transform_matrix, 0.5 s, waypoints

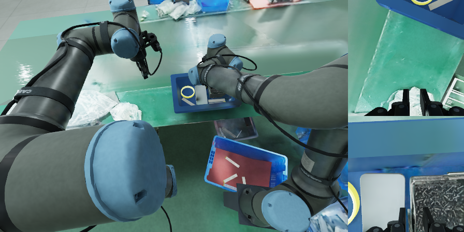R 610 -56 62, 0 -4 -100, 15 -99 4, 25. L 500 282 262, 0 0 -100, -82 -57 0, 17. Camera 23 44 797, 44 11 -89, 12 -99 -7
right matrix: 0.988 0.154 0.003 0.610 0.154 -0.987 -0.044 -0.056 -0.004 0.043 -0.999 0.062; gripper: 0.025
left matrix: 0.568 -0.823 -0.003 0.500 -0.823 -0.568 -0.001 0.282 -0.001 0.002 -1.000 0.262; gripper: 0.017

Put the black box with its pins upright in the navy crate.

right matrix: 0.988 0.154 -0.002 0.584 0.154 -0.988 -0.019 -0.039 -0.005 0.018 -1.000 0.200; gripper: 0.024
left matrix: 0.568 -0.823 -0.004 0.500 -0.823 -0.568 -0.001 0.282 -0.001 0.004 -1.000 0.262
